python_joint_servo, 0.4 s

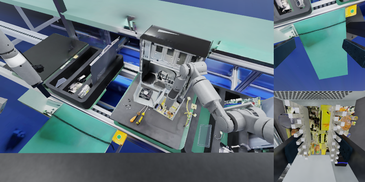R joints -51 95 79 -52 3 92 137, 492 -218 39, -1 0 -100, -81 58 1, 54. L joints -143 -66 124 -107 -63 132 -15, 412 422 327, -4 -1 -100, -66 -75 4, 94. Torso joints 368. Base. Camera 64 2 788, 59 0 -81, 0 -100 0
right.servo_j([-0.888, 1.663, 1.384, -0.910, 0.049, 1.602, 2.399])
right.gripper.move(0.054)
left.servo_j([-2.489, -1.152, 2.173, -1.873, -1.103, 2.302, -0.267])
left.gripper.move(0.094)
torso.move(0.368)
base.move(0.000, 0.000, 0.000)

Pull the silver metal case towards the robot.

right.servo_j([-0.887, 1.663, 1.384, -0.929, 0.049, 1.623, 2.399])
right.gripper.move(0.065)
base.move(0.000, 0.000, 0.001)
